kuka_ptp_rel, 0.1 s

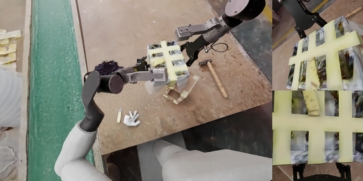R joints 104 39 -98 -82 38 38 69, 486 -98 303, 7 37 -93, 100 0 8, 71. L joints -36 47 29 -114 2 25 -57, 474 78 301, 50 -65 -57, -77 -3 -64, 0. Camera 186 164 778, 34 -1 -94, -17 -98 -5

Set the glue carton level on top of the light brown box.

R: PTP_REL {A1 -0.01, A2 0.99, A3 -0.10, A4 -0.88, A5 -0.02, A6 -0.42, A7 -0.14}
L: PTP_REL {A1 0.16, A2 -0.19, A3 0.45, A4 -0.89, A5 0.62, A6 0.97, A7 0.40}
L: GRIP(1.1)
